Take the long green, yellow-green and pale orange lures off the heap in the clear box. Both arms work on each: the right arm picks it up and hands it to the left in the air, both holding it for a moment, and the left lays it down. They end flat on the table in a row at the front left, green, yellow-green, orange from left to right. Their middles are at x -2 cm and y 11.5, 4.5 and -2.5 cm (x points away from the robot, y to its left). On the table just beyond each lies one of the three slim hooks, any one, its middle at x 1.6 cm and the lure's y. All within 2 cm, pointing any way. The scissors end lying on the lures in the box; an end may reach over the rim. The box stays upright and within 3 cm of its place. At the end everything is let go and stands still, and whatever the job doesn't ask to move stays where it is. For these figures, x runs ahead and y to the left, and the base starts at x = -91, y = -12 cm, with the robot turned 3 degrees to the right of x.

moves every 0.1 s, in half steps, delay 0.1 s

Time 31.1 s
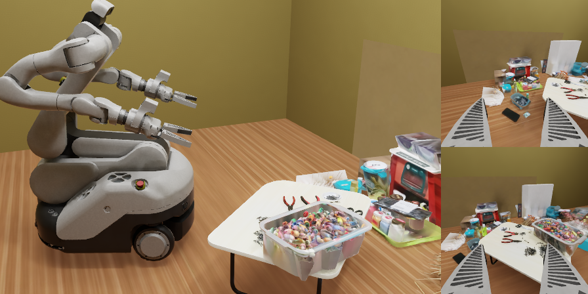C520 R473647678594534505504502400119e309600690 L469645806594533504505498400119e305598800 E500533

B522500515
B522500516
B522500516
B522500516
B522500515
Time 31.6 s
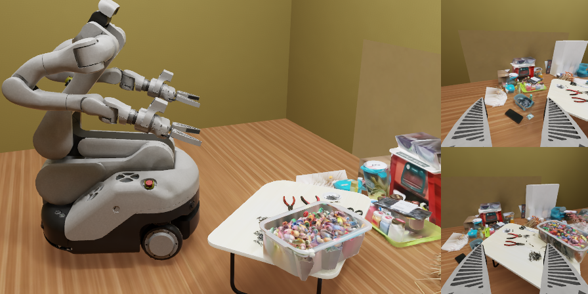C520 R480647681594534508508502400119e316600687 L471645809594533508509498400119e308598797 E500533

B523500515
B523500515
B523500515
B522500515
B522500516
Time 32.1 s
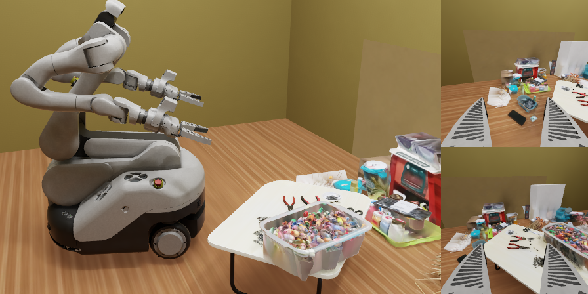C520 R488647685593534512512502401119e324600685 L475645812594533511513498401119e312598794 E500533

B522500516
B522500516
B522500515
B522499515
B522499515
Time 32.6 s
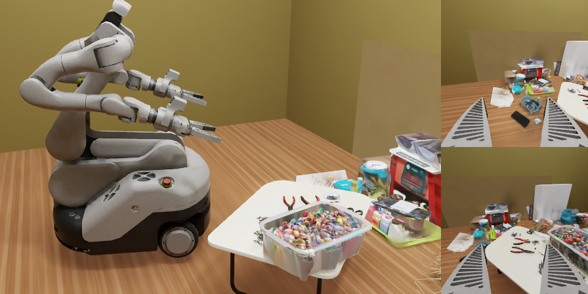C520 R496647689593534515516502401119e332600682 L478645815593533515517498401119e315598791 E500533

B523499515
B523499516
B523500516
B523500516
B522500515
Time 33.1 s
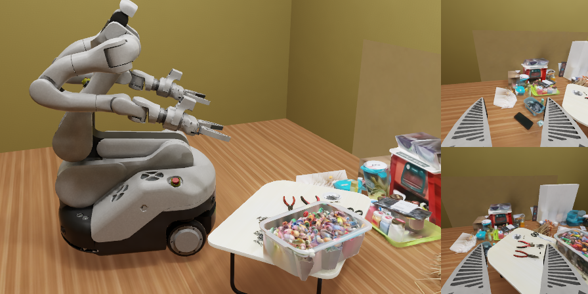C520 R505647694592534520520502402119e342600680 L481645819592533519521498402119e320598788 E500533

B522500515
B522499515
B522499515
B522499515
B523499515
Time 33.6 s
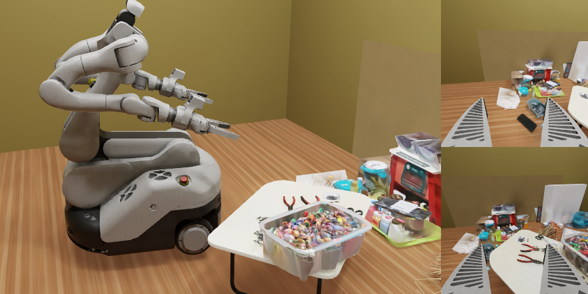C520 R512647698591534523524502403119e349600678 L483645823592533523525498403119e324598786 E500533

B523500516
B523500516
B522500516
B522499515
B522499515
